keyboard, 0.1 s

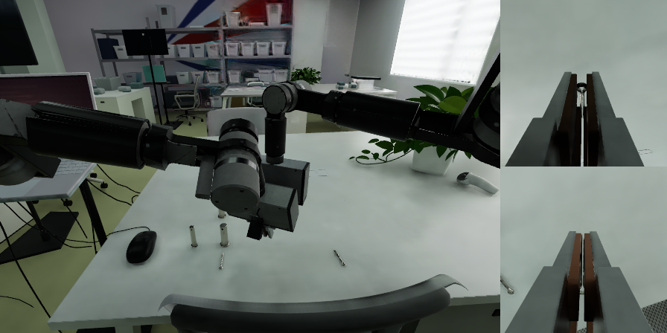R 49 366 469, 0 100 0, 91 0 -42, 2. L 34 367 437, 18 90 39, -91 0 42, 5. Base. Camera 458, -1 42 91, 100 2 0

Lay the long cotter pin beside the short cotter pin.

R> s1 z19 L> f1 x5
